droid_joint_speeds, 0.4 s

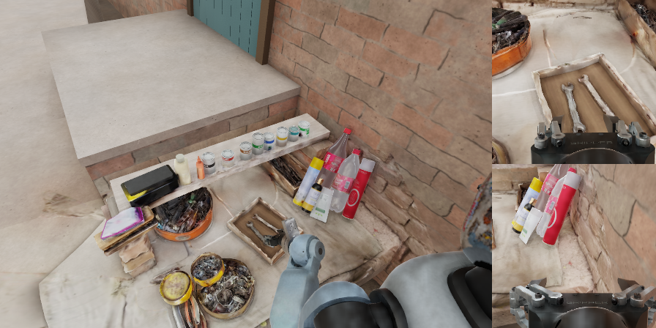R joints -110 78 72 136 17 -33 -39, 303 -334 232, 79 21 -58, 26 -97 0, 104. L joints 63 -73 -11 -114 -55 39 -63, 477 232 112, 67 22 -71, 32 -95 2, 59. Camera -143 393 1099, 72 -7 -69, -8 -100 1

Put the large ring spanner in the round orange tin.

[0.00, 0.00, 0.00, 0.00, 0.00, 0.00, 0.00, 0.00, -0.49, -0.31, 0.20, 0.65, -0.12, -0.30, -0.39, 0.58]
